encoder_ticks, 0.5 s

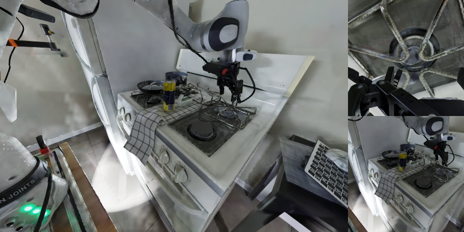R joints -4 37 -23 -80 12 127 10, 713 -295 77, 17 -14 -97, 61 79 -1, 87. Camera 136 -408 282, 67 52 -53, 63 -78 4
2001,2467,1786,1139,2182,3489,2157,87

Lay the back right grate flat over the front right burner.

1984,2485,1796,1154,2193,3495,2134,88
